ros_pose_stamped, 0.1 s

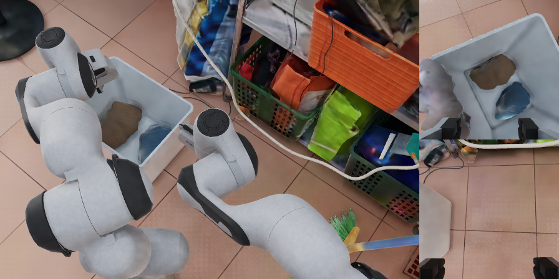R 312 263 323, 12 9 -99, 4 -100 -9, 78. L 249 659 343, 13 1 -99, 91 -41 11, 50. Camera -110 -65 1457, 36 29 -88, 62 -78 0
right_pose: {position: {x: 0.3121, y: 0.2633, z: 0.3230}, orientation: {x: -0.997, y: -0.016, z: -0.059, w: 0.046}}
right_gripper: {position: 0.0779}
left_pose: {position: {x: 0.2492, y: 0.6588, z: 0.3431}, orientation: {x: 0.836, y: 0.545, z: 0.055, w: 0.031}}
left_gripper: {position: 0.0501}

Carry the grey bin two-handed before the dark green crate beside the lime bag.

right_pose: {position: {x: 0.3141, y: 0.2905, z: 0.3195}, orientation: {x: -0.997, y: -0.016, z: -0.060, w: 0.043}}
right_gripper: {position: 0.0780}
left_pose: {position: {x: 0.2625, y: 0.6852, z: 0.3343}, orientation: {x: 0.878, y: 0.473, z: 0.063, w: 0.037}}
left_gripper: {position: 0.0503}
